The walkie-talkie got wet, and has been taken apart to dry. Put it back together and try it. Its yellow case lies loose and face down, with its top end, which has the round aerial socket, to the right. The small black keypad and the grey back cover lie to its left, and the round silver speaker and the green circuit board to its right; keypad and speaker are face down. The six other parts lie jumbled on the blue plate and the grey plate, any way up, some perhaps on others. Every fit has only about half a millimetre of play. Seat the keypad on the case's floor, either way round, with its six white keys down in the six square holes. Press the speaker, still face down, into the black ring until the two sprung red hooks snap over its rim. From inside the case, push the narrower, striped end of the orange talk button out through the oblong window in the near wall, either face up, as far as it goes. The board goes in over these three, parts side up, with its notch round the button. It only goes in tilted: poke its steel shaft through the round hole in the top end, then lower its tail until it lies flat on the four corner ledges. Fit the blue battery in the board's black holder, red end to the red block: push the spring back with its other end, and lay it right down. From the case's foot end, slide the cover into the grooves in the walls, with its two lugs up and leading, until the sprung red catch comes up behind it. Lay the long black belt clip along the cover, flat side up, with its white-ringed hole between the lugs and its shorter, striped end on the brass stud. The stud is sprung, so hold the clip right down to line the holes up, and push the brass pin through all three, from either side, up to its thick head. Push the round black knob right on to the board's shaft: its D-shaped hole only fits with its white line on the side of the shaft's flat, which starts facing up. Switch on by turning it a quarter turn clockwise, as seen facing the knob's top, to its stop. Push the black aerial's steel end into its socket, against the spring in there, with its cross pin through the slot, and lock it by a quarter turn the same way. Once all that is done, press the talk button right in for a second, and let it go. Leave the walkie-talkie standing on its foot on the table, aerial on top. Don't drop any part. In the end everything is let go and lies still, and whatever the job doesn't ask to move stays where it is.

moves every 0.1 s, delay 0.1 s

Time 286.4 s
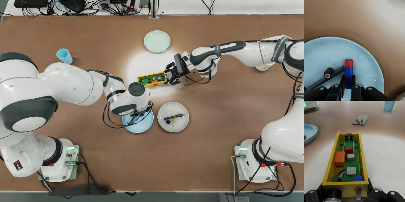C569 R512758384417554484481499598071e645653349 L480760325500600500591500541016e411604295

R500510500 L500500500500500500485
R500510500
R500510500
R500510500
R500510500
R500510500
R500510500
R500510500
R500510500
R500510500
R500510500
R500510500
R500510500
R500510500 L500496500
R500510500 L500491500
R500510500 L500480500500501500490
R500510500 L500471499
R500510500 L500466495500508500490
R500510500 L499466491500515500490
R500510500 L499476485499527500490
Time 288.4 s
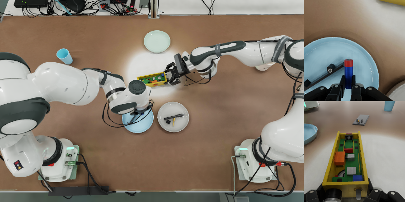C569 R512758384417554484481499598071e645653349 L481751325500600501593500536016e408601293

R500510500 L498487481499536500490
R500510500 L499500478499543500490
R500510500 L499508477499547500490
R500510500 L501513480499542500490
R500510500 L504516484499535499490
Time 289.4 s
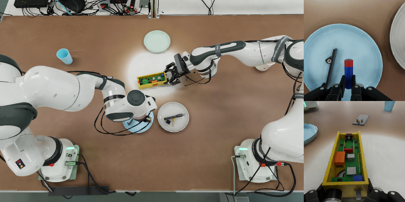C569 R512758384417554484481499598071e645653349 L479752314498600502594502466016e405599291

R500510500 L512523502498502498490
R500510500 L511521502498502498490
R500510500 L511519503
R500510500 L511516503
R500510500 L511515504
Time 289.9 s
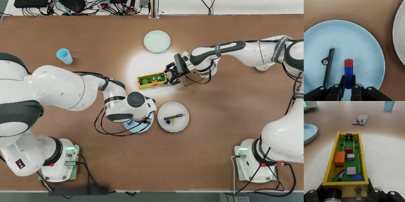C569 R512758384417554484481499598071e645653349 L478756313498600501594502465016e407601292

R500510500 L511514504
R500510500 L511514504
R500510500 L511513503
R500510500 L512512503
R500510500 L512511503
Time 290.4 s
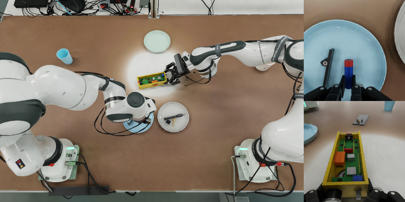C569 R512758384417554484481499598071e645653349 L478757313498600501594502465016e408602293

R500510500 L512511503
R500510500 L512511503
R500510500 L510510502
R500510500 L508509502
R500510500 L505505501
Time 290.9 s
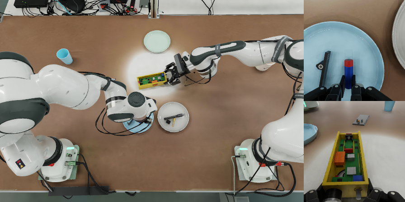C569 R512758384417554484481499598071e645653349 L481759314500600500594500465016e409603295

R500510500 L502501500
R500510500 L500498499
R500510500 L498497499
R500510500 L498497499
R500510500 L498497499
R500510500 L498497499
R500510500 L498497500
R500510500 L498497500
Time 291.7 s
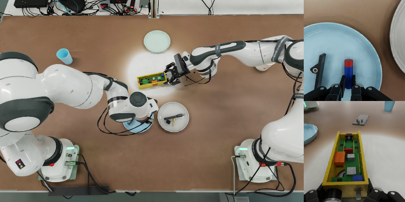C569 R512758384417554484481499598071e645653349 L482760314500600500593500464016e411604295

R500510500 L498497500
R500510500 L498497500
R500510500 L498497500
R500510500 L498497500
R500510500 L498497500
R500510500 L498498499
R500510500 L497498499
R500510500 L497499499
R500510500 L497500499
R500510500
R500510500
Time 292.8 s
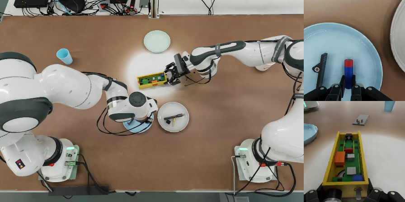C569 R512758384417554484481499598071e645653349 L481759314500600500593500464016e410604295

R500510500
R500510500
R500510500
R500510500 L501500500500499500515
R500510500 L501500500500499500515
R500510500 L501500500500499500515
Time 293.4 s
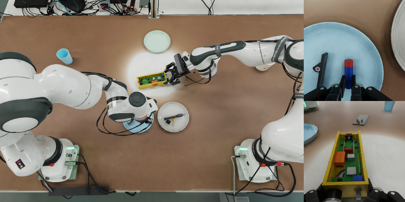C569 R512758384417554484481499598071e645653349 L481759314500600500593500464022e410604295

R500510500 L501500500500499500508
R500510500
R500510500
R500510500
R500510500
R500510500
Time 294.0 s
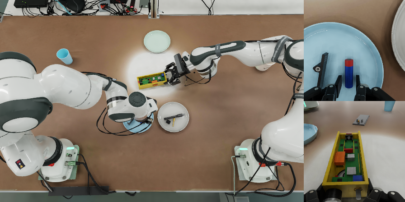C569 R512758384417554484481499598071e645653349 L481759314500600500594500465030e410603295

R500510500
R500510500
R500510500
R500510500
R500510500 L501496500
R500510500 L501493500
R500510500 L501484500
R500510500 L500476499
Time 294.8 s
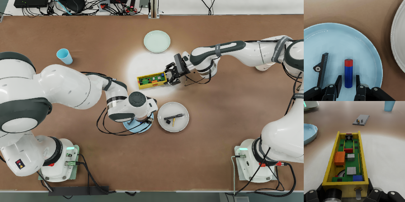C569 R512758384417554484481499598071e645653349 L481758315500600500594500466030e409602294

R500510500 L500464498
R500510500 L499455498
R500510500 L498456499
R500510500 L496461501500503500500
R500510500 L495476501
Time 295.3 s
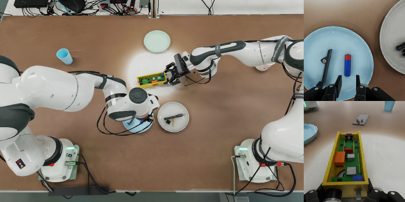C569 R512758384417554484481499598071e645653349 L483744314500600501594500467030e402598289

R500510500 L494489500
R500510500 L494499500499503500500
R500510500 L494504500498503500500
R500510500 L494504500498502500500
R500510500 L496504500
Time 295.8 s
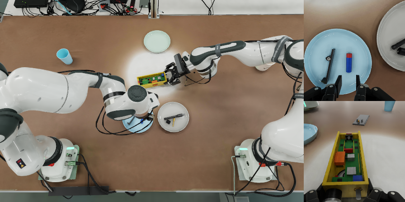C569 R512758384417554484481499598071e645653349 L482740314500600501594500466030e399596286

R500510500 L497503500
R500510500
R500510500
R500510500 L502501500
R500510500 L502500500
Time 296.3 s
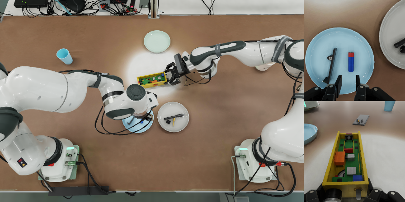C569 R512758384417554484481499598071e645653349 L481741314500600500594500465030e398596286

R500510500 L502500500
R500510500
R500510500
R500510500
R500510500
R500510500
R500510500 L502503505500501500506
R500510500 L504505509500501500506
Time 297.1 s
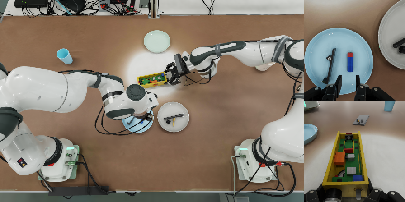C569 R512758384417554484481499598071e645653349 L481741314500600500594500465030e399596287

R500510500 L505509513500501500506
R500510500 L506513516
R500510500 L506519514
R500510500 L506524511
R500510500 L507527509
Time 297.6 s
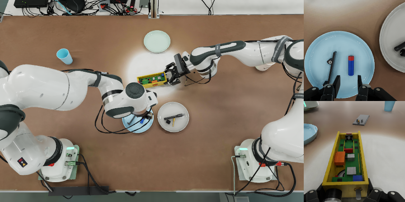C569 R512758384417554484481499598071e645653349 L481743317501600500594498465036e400597289

R500510500 L507529507
R500510500 L507530507
R500510500 L507530506
R500510500 L507528506
R500510500 L507525505
